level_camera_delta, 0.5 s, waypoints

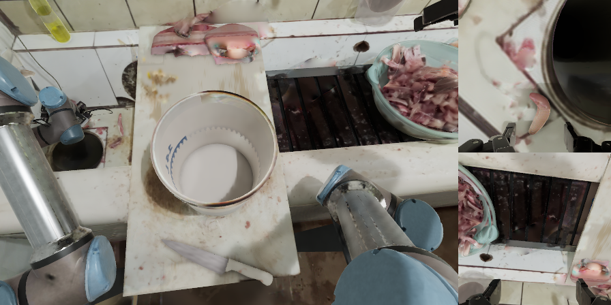R 433 335 430, -9 88 47, -98 1 -21, 87. L -647 1007 559, -27 93 24, -54 6 -84, 60. Camera 758, 5 92 38, 100 -5 0

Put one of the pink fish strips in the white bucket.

L496536505502501502499
